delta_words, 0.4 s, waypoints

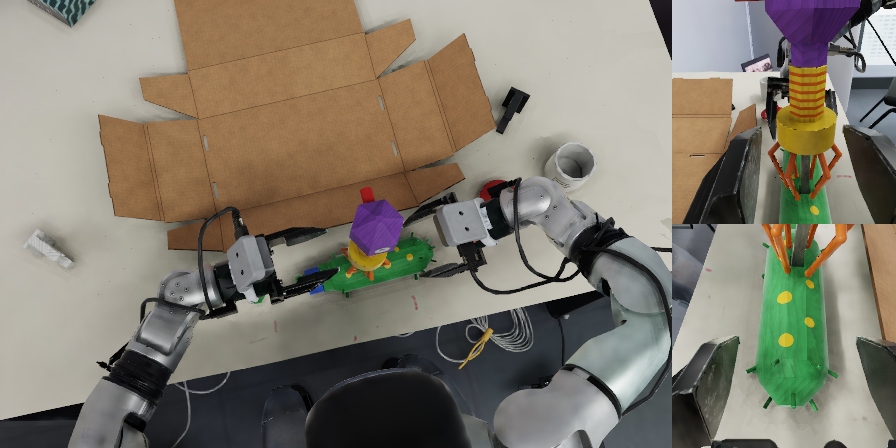R 109 870 215, -81 56 -20, -28 -6 96, 66. L -14 782 189, 95 2 30, 30 0 -95, 45. Camera 933, 0 96 27, 100 0 0

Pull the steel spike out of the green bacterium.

R right 3 down 9 near 1 tipnear 4 cw 1 tipright 2 open 1 L right 2 down 1 near 3 tipaway 0 open 1
